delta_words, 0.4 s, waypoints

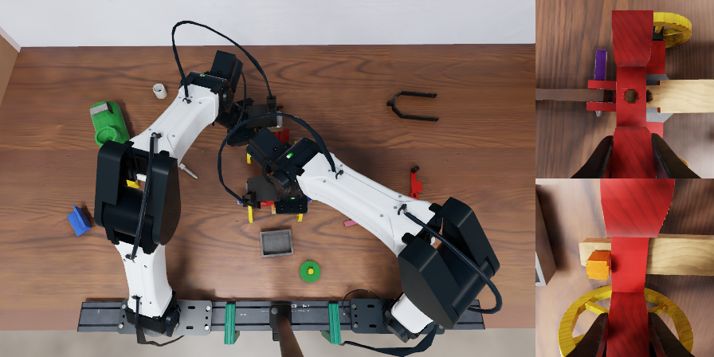R 44 703 202, -1 100 7, -3 -7 100, 20. L -24 694 362, 49 87 7, 2 6 -100, 20. Camera 794, 0 94 34, 100 0 0

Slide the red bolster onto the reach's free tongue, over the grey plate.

R left 1 tipaway 0 close 16 L down 2 near 11 tipaway 0 close 16
